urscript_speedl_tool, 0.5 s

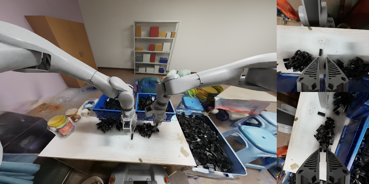R 142 552 337, 1 100 2, -24 -1 97, 27. L -53 562 297, 0 100 1, -100 0 -1, 25. Base. Camera 643, 1 59 81, 100 -1 0

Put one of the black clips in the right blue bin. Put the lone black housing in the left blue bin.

speedl(in_tool([0.000, -0.012, 0.015, 0.02, 0.00, 0.08]), a=5) # right
rq_move(196) # right
speedl(in_tool([0.017, -0.010, 0.015, -0.01, 0.02, 0.08]), a=5) # left
rq_move(201) # left
set_base([0.000, 0.000, 0.000])
